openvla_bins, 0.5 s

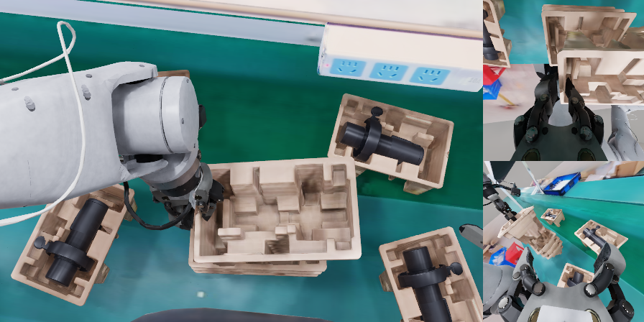R 336 58 723, -69 -57 44, 71 -44 55, 121. L -58 72 732, 16 47 87, 99 -5 -15, 10. Camera 1042, 0 -31 -95

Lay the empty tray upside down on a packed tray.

113 134 108 140 90 121 255 154 141 131 100 184 96 7
